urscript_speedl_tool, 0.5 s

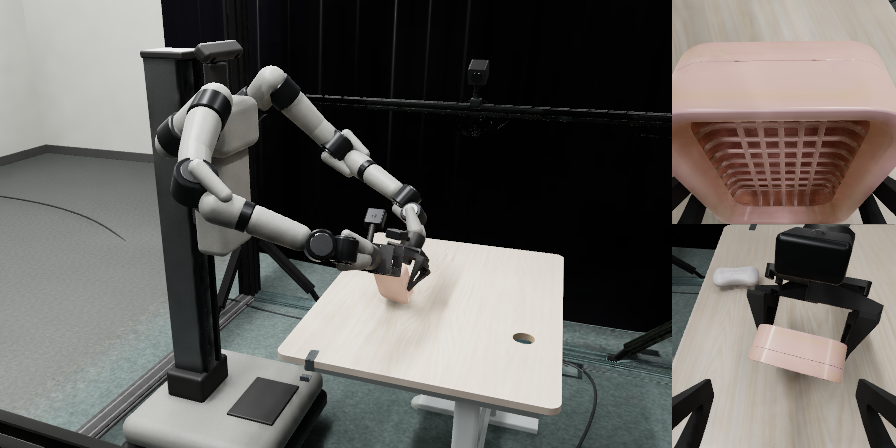R 103 573 1314, 31 47 83, 94 -1 -35, 89. L 147 658 1382, -43 70 -57, -80 0 60, 85. Camera 724, 0 34 94, 100 0 0

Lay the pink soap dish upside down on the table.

speedl(in_tool([0.015, 0.030, 0.051, 0.00, 0.22, 0.00]), a=5) # right
rq_move(4) # right
speedl(in_tool([-0.007, 0.004, 0.020, 0.32, 0.55, -0.25]), a=5) # left
rq_move(29) # left
